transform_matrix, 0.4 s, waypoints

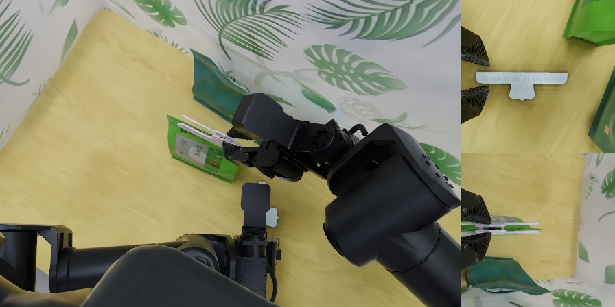R 291 108 263, -8 61 -79, 99 13 0, 12. L 174 -28 53, 17 -1 -99, 46 -88 9, 29. Camera 163 31 987, 15 9 -98, 52 -85 0
right matrix: -0.105 0.991 -0.083 0.291 0.785 0.134 0.605 0.108 0.611 -0.001 -0.792 0.263; gripper: 0.012
left matrix: 0.872 0.459 0.169 0.174 0.467 -0.884 -0.011 -0.028 0.145 0.089 -0.985 0.053; gripper: 0.029

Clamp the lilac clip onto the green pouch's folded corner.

right matrix: -0.107 0.991 -0.084 0.291 0.784 0.136 0.605 0.108 0.611 -0.001 -0.792 0.263; gripper: 0.000
left matrix: 0.872 0.458 0.169 0.181 0.467 -0.884 -0.010 -0.031 0.145 0.088 -0.986 0.013; gripper: 0.030
